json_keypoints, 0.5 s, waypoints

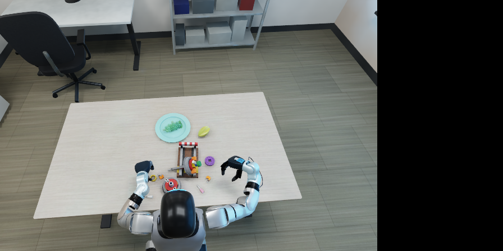R 228 -259 149, -63 53 -57, 65 76 -1, 46, tips -56 54 113, -54 108 120, -62 49 36. L 308 160 68, -3 -20 -98, 99 -11 -1, 51, tips 5 51 125, 5 112 132, 42 42 54. Camera -154 -32 1215, 56 -3 -83, -7 -100 -1
{"right": {"points": [304.0, -322.8, 217.3, 207.1, -284.1, 149.4, 249.8, -234.1, 148.8], "thumb": [-56.3, 54.4, 112.9], "index": [-53.9, 108.4, 120.4], "middle": [-62.0, 48.8, 35.9]}, "left": {"points": [312.0, 183.2, 185.8, 343.7, 155.7, 67.9, 273.0, 163.4, 68.6], "thumb": [4.8, 50.5, 124.9], "index": [5.3, 111.7, 132.0], "middle": [41.8, 41.8, 54.1]}}

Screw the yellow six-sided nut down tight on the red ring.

{"right": {"points": [303.8, -323.0, 217.6, 206.2, -285.3, 149.7, 250.8, -233.3, 149.1], "index": [-53.8, 107.9, 120.4]}, "left": {"points": [305.7, 177.8, 129.2, 343.1, 157.6, 10.5, 265.8, 158.7, 11.2], "thumb": [4.6, 51.1, 124.8], "index": [5.2, 111.3, 132.0]}}
